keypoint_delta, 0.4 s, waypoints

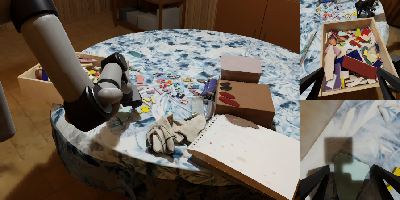R -94 591 886, -12 91 40, 95 0 30, 74. L -411 354 1143, 71 61 -36, -45 1 -89, 89. Camera 605, 1 53 85, 100 -1 0

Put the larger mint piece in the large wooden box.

R500502501537500509463500487 L500501499497500496502500504
